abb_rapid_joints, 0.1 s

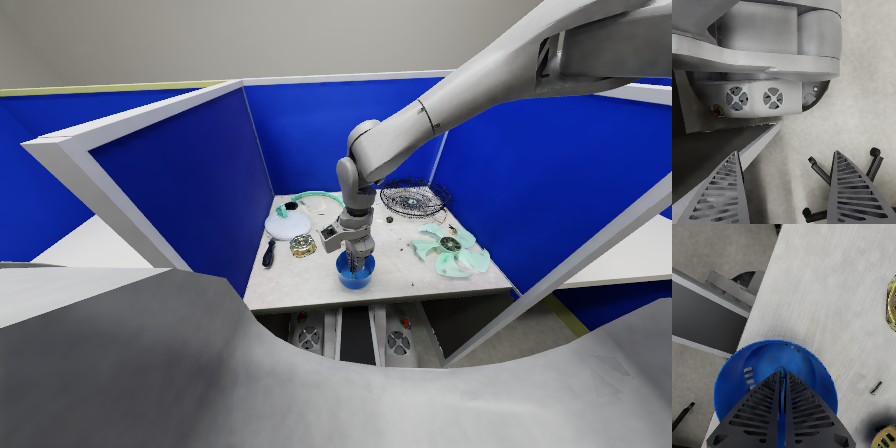R joints 26 -12 -123 -113 56 -48 35, 125 9 42, 1 0 -100, 87 49 1, 5. L joints 166 21 -10 -155 73 15 -65, -179 279 -78, 16 0 -99, -99 0 -16, 119. Base. Head 4 42. Camera -241 28 556, 75 7 -66, 6 -100 -3
T_ROB_R: MoveAbsJ [26.3,-12.5,-123.3,-113.2,56.0,-48.0,34.7], vmax, fine, tool0;
T_ROB_R: g_MoveTo 5.5;
T_ROB_L: MoveAbsJ [165.6,20.6,-9.6,-155.5,72.9,14.7,-64.6], vmax, fine, tool0;
T_ROB_L: g_MoveTo 118.7;
Set_base [0.0,0.0,0.0];
Set_head [4.3,41.7];

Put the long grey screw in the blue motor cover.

T_ROB_R: MoveAbsJ [24.5,-12.6,-123.1,-112.7,55.0,-48.5,34.7], vmax, fine, tool0;
T_ROB_R: g_MoveTo 18.7;
Set_base [-0.3,-0.1,0.0];
Set_head [4.3,41.6];
